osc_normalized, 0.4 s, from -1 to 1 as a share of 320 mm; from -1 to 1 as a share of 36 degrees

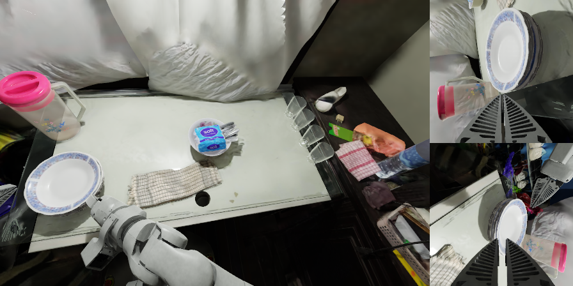R 395 124 130, 52 59 -62, 32 53 78, 14. L 469 366 110, 78 -37 -51, -46 22 -86, 2. Base. Camera 223 -117 729, 47 -21 -86, -18 -97 14

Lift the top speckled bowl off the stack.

[0.000, 0.000, 0.000, 0.000, 0.000, 0.000, 0.75, 0.071, -0.047, -0.038, -0.001, -0.003, 0.010, 0.96, 0.000, 0.000, 0.000]
